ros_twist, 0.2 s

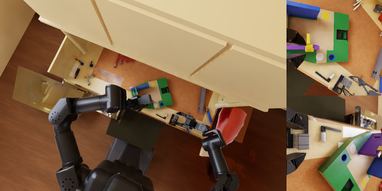R 471 -209 30, 2 71 -71, 100 -1 2, 50. L 480 53 160, 28 -40 -87, -81 -58 1, 18. Camera 413 46 1126, 11 4 -99, 38 -93 0

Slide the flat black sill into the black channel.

right_twist: {linear: {x: 0.000, y: 0.004, z: -0.007}, angular: {x: 0.00, y: 0.00, z: 0.00}}
right_gripper: {position: 0.046}
left_twist: {linear: {x: 0.000, y: 0.000, z: 0.000}, angular: {x: 0.00, y: 0.00, z: 0.00}}
left_gripper: {position: 0.018}
